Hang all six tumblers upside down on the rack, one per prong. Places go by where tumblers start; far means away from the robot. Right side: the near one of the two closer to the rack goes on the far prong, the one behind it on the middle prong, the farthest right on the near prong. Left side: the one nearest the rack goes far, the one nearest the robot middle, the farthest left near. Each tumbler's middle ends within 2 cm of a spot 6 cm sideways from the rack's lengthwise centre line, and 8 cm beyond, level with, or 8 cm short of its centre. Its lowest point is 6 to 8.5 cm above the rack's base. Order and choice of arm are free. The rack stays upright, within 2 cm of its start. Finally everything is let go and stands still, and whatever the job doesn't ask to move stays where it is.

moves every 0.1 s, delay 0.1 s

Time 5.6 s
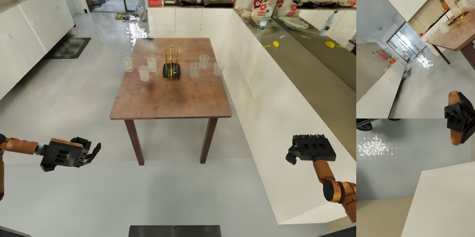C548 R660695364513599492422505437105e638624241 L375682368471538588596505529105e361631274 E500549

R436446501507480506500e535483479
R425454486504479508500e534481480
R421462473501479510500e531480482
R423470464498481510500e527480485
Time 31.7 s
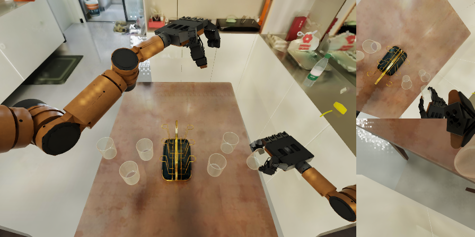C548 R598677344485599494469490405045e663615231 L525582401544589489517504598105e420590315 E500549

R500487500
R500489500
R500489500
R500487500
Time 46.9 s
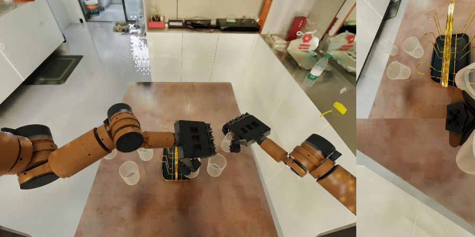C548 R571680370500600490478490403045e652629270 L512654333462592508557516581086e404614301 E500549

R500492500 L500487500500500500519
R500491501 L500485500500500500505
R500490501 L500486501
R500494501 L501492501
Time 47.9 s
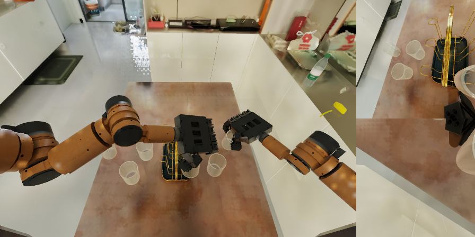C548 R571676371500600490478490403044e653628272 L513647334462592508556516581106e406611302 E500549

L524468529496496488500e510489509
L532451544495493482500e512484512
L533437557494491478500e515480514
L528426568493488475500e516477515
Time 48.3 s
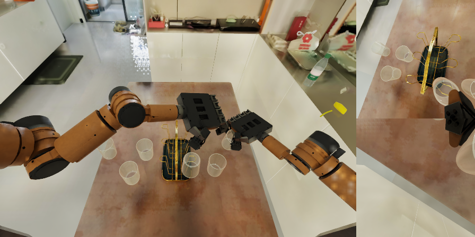C548 R571676371500600490478490403045e653628272 L524630350483599500553509585105e411606306 E500549

L518421577493484473500e516475515
L506422579492482473500e514475513
L495430574492483476500e513476512
L488443565492484480500e511478510
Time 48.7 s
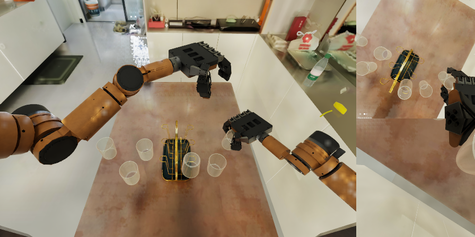C548 R571676371500600490478490403045e653628272 L530596383525596491532501595105e417596312 E500549

L487460549493487485500e508483507
L491478528496493492500e505490503
L497493509498498497500e502497501
hold
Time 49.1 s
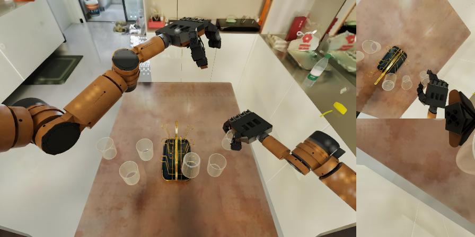C548 R571676371500600490478490403045e653628272 L526582401544589488518504598105e420589315 E500549

hold
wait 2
R500499503498502502500e499500503
R502497511494507507500e493501506
R503493521489514515500e486503510
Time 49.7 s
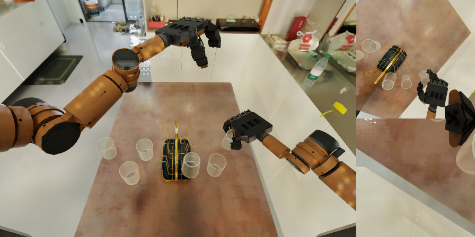C548 R572676372496599487475487404044e652628273 L526582401544589488517505598105e420589315 E500549

R500488528483519523500e479503514
R496483530479521530500e473503517
R489475530476523537500e470502519
R481466528473522543500e467500522
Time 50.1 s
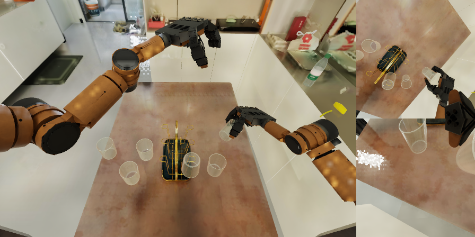C548 R571670384452581468462447424044e643629279 L526582401544589488517505598105e420589315 E500549

R473454525472519548500e466497523
R470441522471516551500e466495522
R472430520473512553500e467493521
R478422517476508553500e470492519
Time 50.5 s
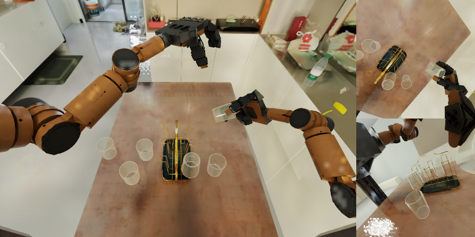C548 R559647394406507466506406466044e628628288 L526582401544589488517505598105e420589315 E500549

R488421514479504550500e473491517
R498427512484501544500e477491515
R505438509488500537500e482492512
R507454506491499528500e487494508
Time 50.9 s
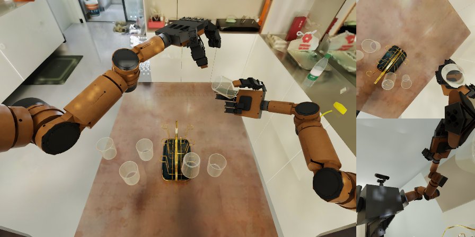C548 R555614399428433481569428492044e617624295 L526582401544589488517505598105e420589315 E500549

R505474504495499516500e492496505
R502491502499500505500e497499502
hold
hold
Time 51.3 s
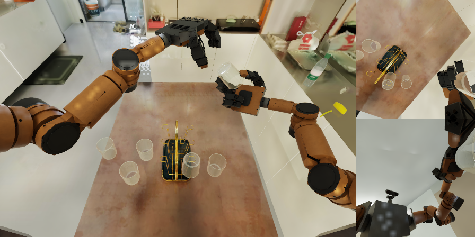C548 R557604401443419485582443497044e614622297 L526582401544589488517505598105e420589315 E500549

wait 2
R493495500e497499501
R476482501499499498500e490496505
R459468501499499496500e482492509
R454460500501499496500e479490510
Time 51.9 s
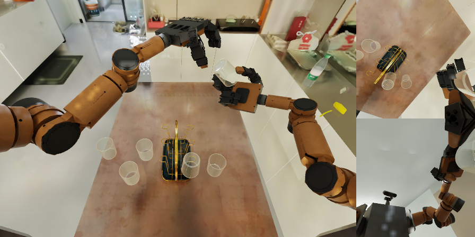C548 R550599401442420486581441498044e611621298 L526582401544589488517505598105e420589315 E500549

R459461499502500497500e481490509
R474473499e488494505
R490489498e495498502
R499498499
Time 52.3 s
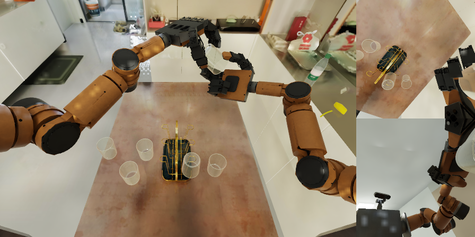C548 R535586401439422485579439497044e604618302 L525582401545589488517505598105e420589315 E500549

hold
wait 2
L500499501500500500483
L500499502500500500483
L501499502
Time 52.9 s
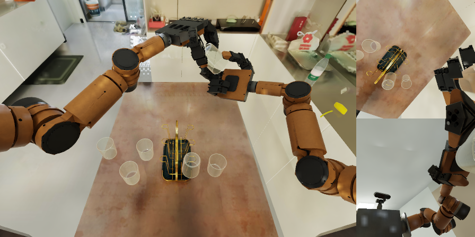C548 R535586401439422485579439497044e604618302 L526582401545589488517505598088e420589315 E500549

L501499502
L501499502e491495509
L501499502e490494510
L500499503
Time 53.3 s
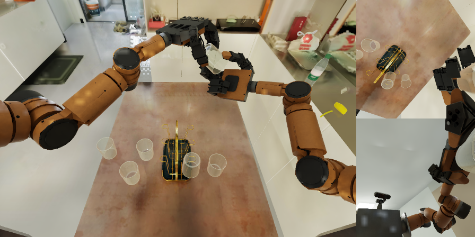C548 R535586401439422485579439497044e604618302 L526581402545588488517505598089e418587318 E500549

L500499501501500500460
L500499500500500500460
L500500500500500500484
hold
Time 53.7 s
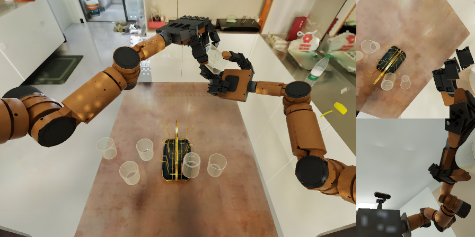C548 R535586401439422485579439497044e604618302 L526581402545589488517504598048e417586319 E500549

hold
hold
hold
R500500500500500500540
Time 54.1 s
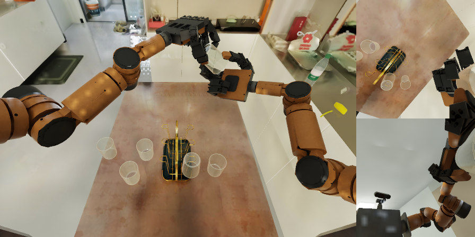C548 R535586401439422485579439497044e604618302 L526581402545589489517504598046e417586319 E500549

R500500500500500500540
R500500500500500500534
R500500500500500500523
R499501500500500500506
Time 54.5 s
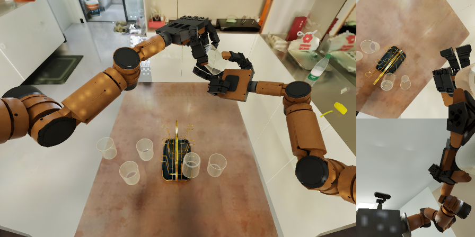C548 R535586401439422485579439497102e604618302 L526581402545589489517504598045e417586319 E500549

hold
hold
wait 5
R513513502e508503498
R542540504e525509495
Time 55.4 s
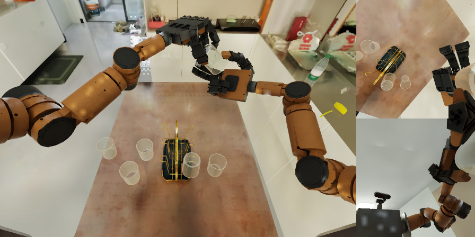C548 R536587401439422484579439497106e606619301 L526581402545589489517504598045e417586319 E500549

R564556503e536512492
R556545502e530508493
R525518502e513503498
R505502501
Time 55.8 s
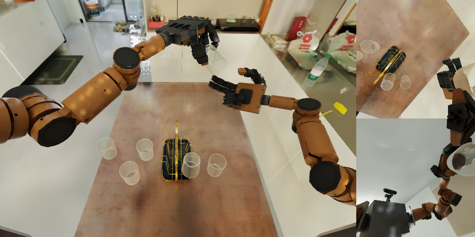C548 R557604402439422485579439497105e616622299 L526581402545589488517504598045e417586319 E500549

hold
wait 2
L502504494501502502500e500501500
L509516476504508509500e498504499
L513535455506515517500e494507499
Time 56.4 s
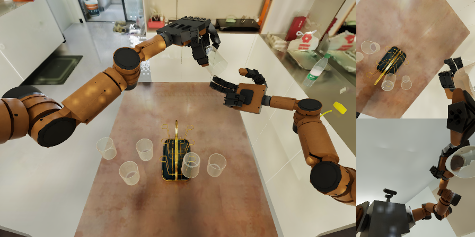C548 R557605402439422485579439497105e617622299 L527583399541591488521503598045e416587319 E500549

L509553441507519523500e490510499
L498567436508520527500e488513499
L484575438508519530500e487514498
L472575445508516530500e487513498
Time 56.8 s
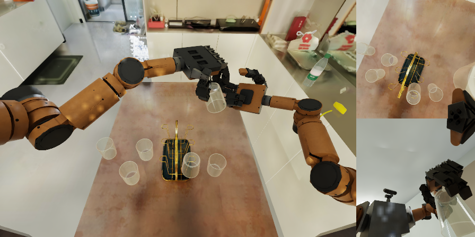C548 R557605402439422485579439497105e617622299 L529608373501600492547506588045e413591318 E500549

L465566458507512527500e488511499
L467550472505508521500e491508499
L478528486503504512500e495504499
L492510495501502505500e499501500
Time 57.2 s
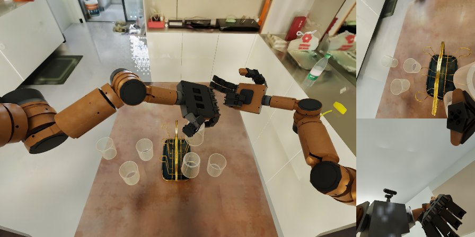C548 R557605402439422485579439497105e617622299 L515633356465594503556518581045e408595318 E500549

hold
hold
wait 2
L501502501
L501504502499499501500
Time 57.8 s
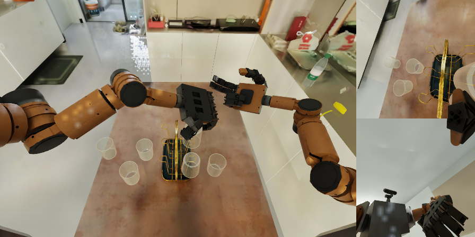C548 R557605402439422485579439497105e617622299 L514635356462592504557520580045e408595318 E500549

L500509501
L500512500
L500514499
L500514500
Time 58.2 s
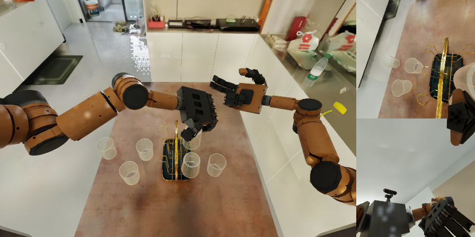C548 R557605402439422485579439497105e617622299 L514639356461592503556521580045e409596317 E500549

L499514500
L499514499e496501501
L500514499e497500501
L499509500
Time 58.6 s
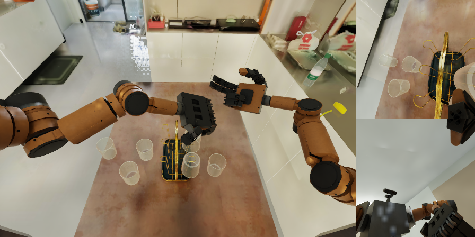C548 R557605402439422485579439497105e617622299 L514645356461592503556521580045e408598316 E500549

L499509499
L499513500
L498514499
L498514499
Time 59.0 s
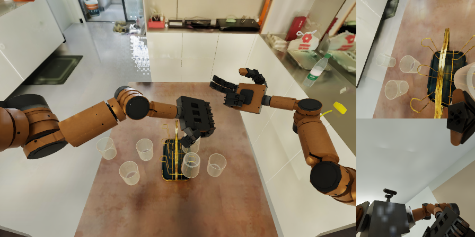C548 R557605402439422485579439497105e617622299 L514650356461592503556521580045e407599315 E500549

L498514500
L498514499
L498514499
L499509499e498499502
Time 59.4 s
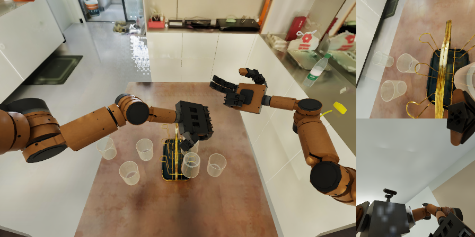C548 R557605402439422485579439497105e617622299 L513656356461592503556520580045e406601314 E500549

L500506499e498498503
L499507501
L499505500500500500540
L500501499500500500540
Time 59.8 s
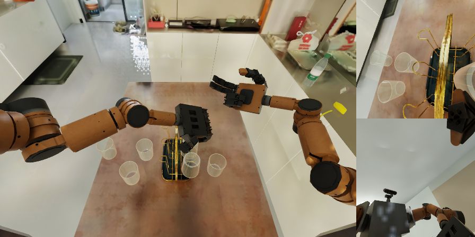C548 R557605402439422485579439497105e617622299 L513659356461592503556521580057e406601314 E500549

L500500500500500500516
L500501500500500500505
hold
hold
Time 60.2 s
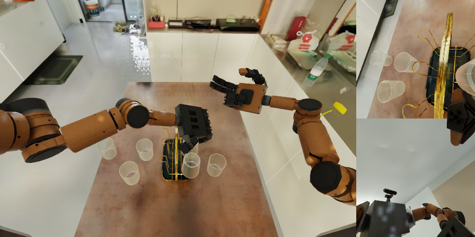C548 R557605402439422485579439497105e617622299 L513659356461592503556520580087e406601314 E500549

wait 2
L500494500
L500488500
L500486501
L500486501
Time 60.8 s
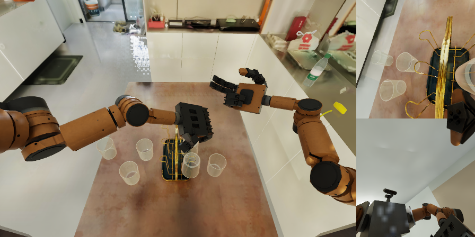C548 R557605402439422485579439497105e617622299 L513656356461592503556521580087e406601315 E500549

L500492501
L500492501501500500519
L499488501500500500519
L500486501500500500505
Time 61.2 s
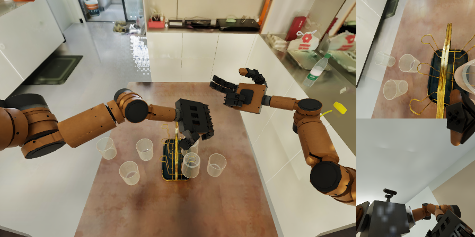C548 R557605402439422485579439497105e617622299 L513652356461592503556521580103e405599316 E500549

L500486501
L500491501e499493506
L500497501e499495504
hold
